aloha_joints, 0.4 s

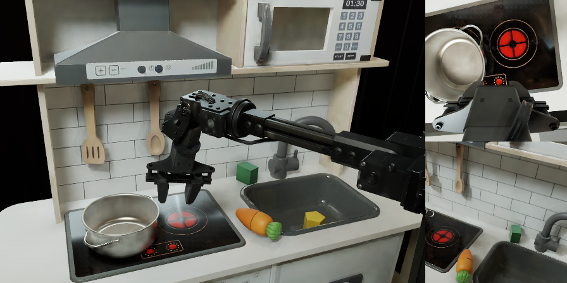R joints 26 3 -1 -4 73 40, 321 140 100, 26 7 -96, -22 -97 -13, 31. Camera -184 328 418, 83 -40 -39, -42 -90 4
[0.446, 0.048, -0.025, -0.073, 1.282, 0.691, 0.61]

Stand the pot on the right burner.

[0.464, 0.140, -0.105, -0.089, 1.276, 0.717, 0.60]
